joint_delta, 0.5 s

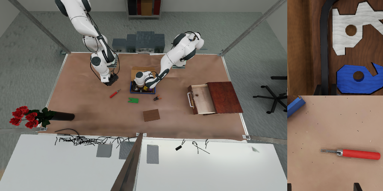R joints 4 -6 21 -137 3 131 -26, 434 -320 222, 0 0 -100, 76 -65 0, 81. L joints -26 51 -30 -89 36 131 21, 449 -16 31, 5 -1 -100, -100 4 -5, 16. Camera 854 35 1063, -31 -2 -95, -2 100 -1

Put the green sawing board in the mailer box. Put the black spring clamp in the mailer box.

R500500500500500500500499 L502490497499494490504501
